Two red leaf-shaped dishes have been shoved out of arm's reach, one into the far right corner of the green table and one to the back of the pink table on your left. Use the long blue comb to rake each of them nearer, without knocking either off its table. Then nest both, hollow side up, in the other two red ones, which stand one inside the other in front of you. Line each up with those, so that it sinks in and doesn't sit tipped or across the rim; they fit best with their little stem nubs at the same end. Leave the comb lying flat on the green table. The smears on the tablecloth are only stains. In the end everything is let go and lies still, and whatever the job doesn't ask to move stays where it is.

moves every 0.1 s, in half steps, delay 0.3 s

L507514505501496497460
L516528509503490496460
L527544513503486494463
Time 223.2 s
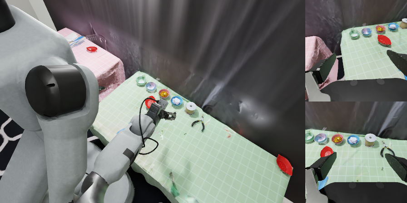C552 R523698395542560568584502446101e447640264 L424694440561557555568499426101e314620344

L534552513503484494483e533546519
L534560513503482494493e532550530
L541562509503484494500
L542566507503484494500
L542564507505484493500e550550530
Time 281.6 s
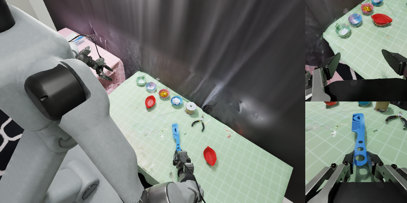C552 R539746354499557582600499502029e502626267 L434711473567574507511500401085e324589447

R507514496
R505512497e484518509
R504514498e481520510
R507514496
R508508493
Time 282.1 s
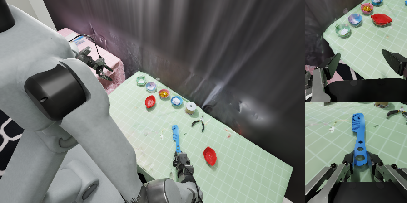C552 R539750354498557582600500503029e500630271 L434711473567574507511500401085e324589447

R508502498
R506502499
R505502497
R504502498
R504502498
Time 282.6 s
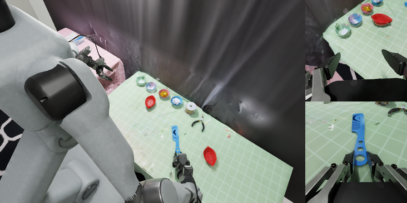C552 R539751354499557582600500502029e498633272 L434711473567574507511500401085e324589447

R504500498
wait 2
R501500497498500501540
R501500497498500501540
R499500498500500500540
R496498502501500502540
R496482502501500502535
R500468500500500500524
R505450502500500500510e495468453
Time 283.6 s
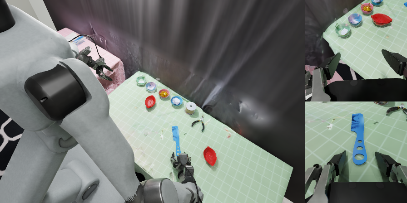C552 R540751354499557582600500501076e498631271 L434711473567574507511500401085e324589447

R506440503e497462449
R522434502497500499500
R532438496493500499500
R546458496490498499500
R554482491487498500500
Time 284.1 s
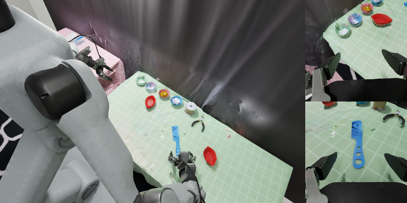C552 R542741352499559580600501500099e500625264 L434711473567574507511500401085e324589447

R566496487484500500500
R573500483481502499500
R572500482479502500500
R571494484479502500500
R573490483478502498500
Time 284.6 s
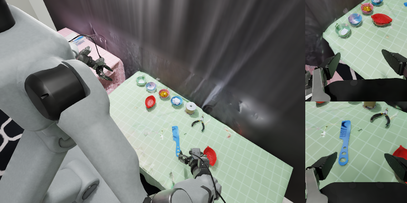C552 R556737349499569572600501500099e507617262 L434711473567574507511500401085e324589447

R568490484477502499500
R544492492486502499500
R537492496488502499500e508500511
R533498489485502501500
R542488498488502499500
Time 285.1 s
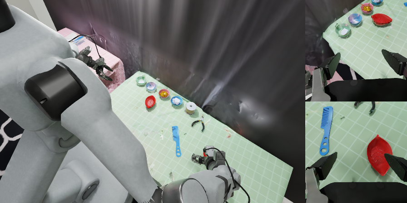C552 R572735345501581558600500498099e513615266 L434711473567574507511500401085e324589447

R535490497492502498500
R524496494493502499500
R519498492491502500500
R519496497494500501500
R517496498496500500500
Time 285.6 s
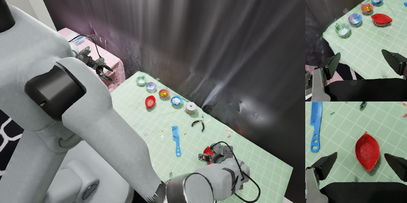C552 R578735342501587550600500497099e516614269 L434711473567574507511500401085e324589447

R518498495496502500500
R513498495494500501500
R511498499
R505498502
hold
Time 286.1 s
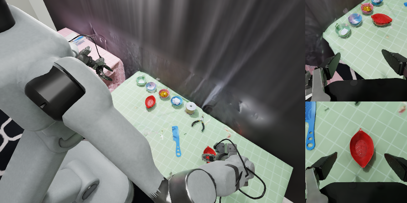C552 R582734341501590545600500496099e517614271 L434711473567574507511500401085e324589447

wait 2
R500508513500504500500
R501516527500510500500
R497530533500510500500
R498534530500508500500
R502530520
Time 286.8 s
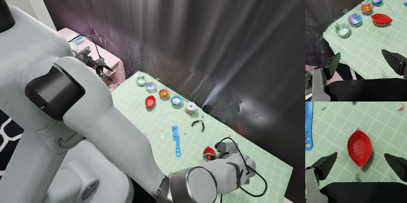C552 R583736343503590544600500493099e517616274 L434711473567574507511500401085e324589447

R504526507
R506524499
R504522498
R502518499
R503514501
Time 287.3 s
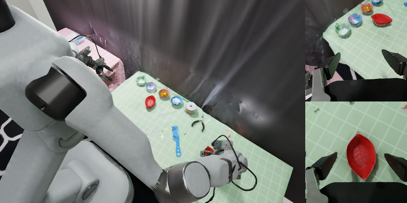C552 R583744347504590544599500490099e516621279 L434711473567574507511500401085e324589447

R500510500
R502510499
R503512501
R501512502
R501506502
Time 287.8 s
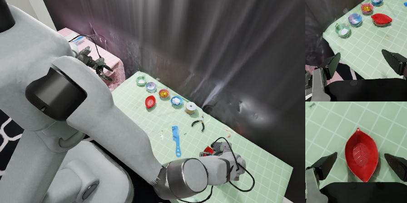C552 R583747347504590543599500489099e516623283 L434711473567574507511500401085e324589447

hold
hold
hold
hold
R500500500500500500460
